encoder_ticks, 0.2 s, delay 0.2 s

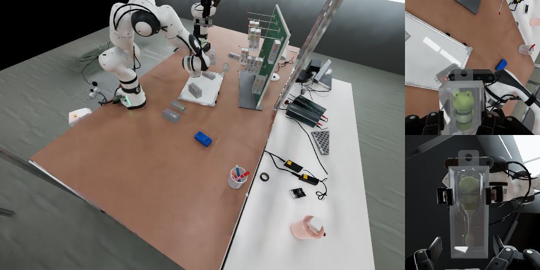R joints -4 29 42 -135 107 63 -58, 243 -48 464, -31 57 76, -50 58 -64, 76. L joints -31 -19 -30 -131 -17 152 -88, 292 -6 454, 31 -55 -77, 51 -59 63, 46. Camera 851 -1152 876, -24 55 -80, 88 47 6
2007,2378,2531,508,3260,2763,1389,76,1691,1826,1711,562,1850,3776,1048,46

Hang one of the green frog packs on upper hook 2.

2011,2434,2447,529,3146,2744,1342,76,1705,1789,1716,571,1880,3726,1046,6
